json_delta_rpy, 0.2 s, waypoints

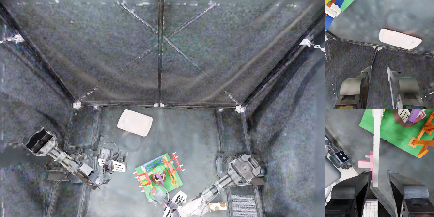R -211 -74 179, 13 15 -98, 81 -58 2, 22. L 34 184 232, 75 -36 -55, 23 93 -28, 30. Camera -197 -1 1249, 44 -2 -90, 2 -100 3

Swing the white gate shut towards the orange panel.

{"right": {"position": {"x": 21.9, "y": -6.8, "z": 3.5}, "rotation": {"roll": 0.8, "pitch": 0.4, "yaw": 9.4}, "grip": 0.33}, "left": {"position": {"x": 0.1, "y": 0.1, "z": -0.2}, "rotation": {"roll": 0.0, "pitch": 0.1, "yaw": 0.0}, "grip": 0.47}}
